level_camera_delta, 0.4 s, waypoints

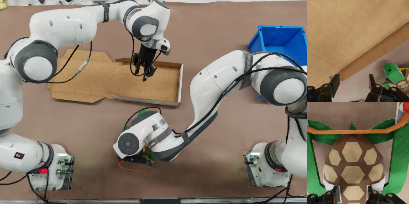R -68 961 192, 3 96 26, -99 0 14, 47. L -67 889 476, -29 84 -46, 70 -15 -70, 54. Camera 1036, 0 93 36, 100 0 0

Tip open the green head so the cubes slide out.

R490456485500500500459 L510503458473472518507
